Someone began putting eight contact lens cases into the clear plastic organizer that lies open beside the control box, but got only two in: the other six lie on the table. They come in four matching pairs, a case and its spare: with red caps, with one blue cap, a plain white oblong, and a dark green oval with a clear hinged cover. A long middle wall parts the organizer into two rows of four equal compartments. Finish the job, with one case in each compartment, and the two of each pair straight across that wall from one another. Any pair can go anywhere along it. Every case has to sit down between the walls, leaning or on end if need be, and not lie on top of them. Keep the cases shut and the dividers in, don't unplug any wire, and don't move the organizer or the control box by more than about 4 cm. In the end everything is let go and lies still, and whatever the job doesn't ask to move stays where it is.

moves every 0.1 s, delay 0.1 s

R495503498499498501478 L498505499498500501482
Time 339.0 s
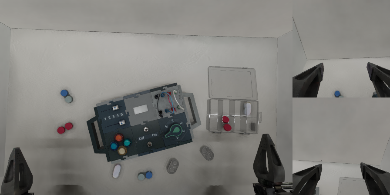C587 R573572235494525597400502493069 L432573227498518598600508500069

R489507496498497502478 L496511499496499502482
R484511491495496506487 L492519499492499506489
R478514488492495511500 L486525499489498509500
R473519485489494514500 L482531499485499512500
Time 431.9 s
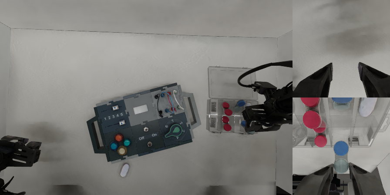C587 R598632226498582443400500503026 L410631215499600500403499526039

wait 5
R500508501
R499516502
R499523503
R500528503
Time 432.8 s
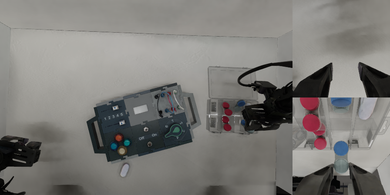C587 R598634227498583444400500503026 L410631215499600500403499526039

R500527504
R500527503
R499519502
R499511501
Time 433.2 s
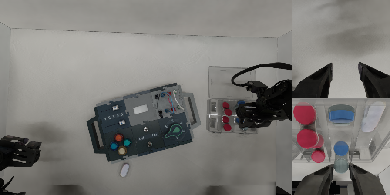C587 R598642228498583444400499503026 L410631215499600500403499526039

R499506500
R500504500
R499505500499501500514
R499504500499501500509
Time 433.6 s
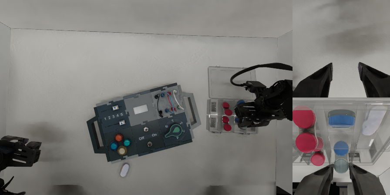C587 R598643228498583444400499503027 L410631215499600500403499526039

R499503500499501500505
hold
hold
hold
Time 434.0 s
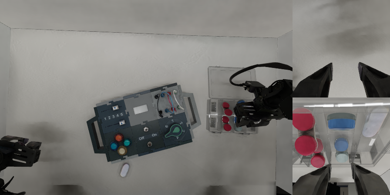C587 R598644228497582443400499504034 L410631215499600500403499526039

R500493500
R500486500
R491482491503501499500
R483478484507502498500
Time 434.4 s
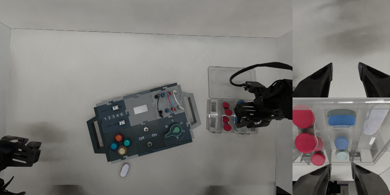C587 R597642227497582442400499504034 L410631215499600500403499526039

R473484477509502498500
R466489474509502498500
R467494476508501499500
R467495475508501499513
